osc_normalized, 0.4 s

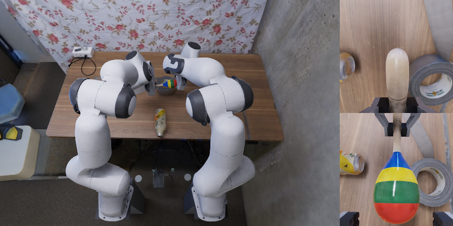R 594 -77 192, -2 26 -96, 100 9 1, 73. L 584 56 156, 3 -38 -92, 100 7 0, 14. Camera -185 -22 1163, 50 -1 -87, 0 -100 1

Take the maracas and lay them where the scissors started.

[-0.178, 0.049, 0.119, -0.048, -0.008, 0.261, -0.88, -0.009, 0.363, 0.001, 0.006, 0.005, -0.107, 1.00]
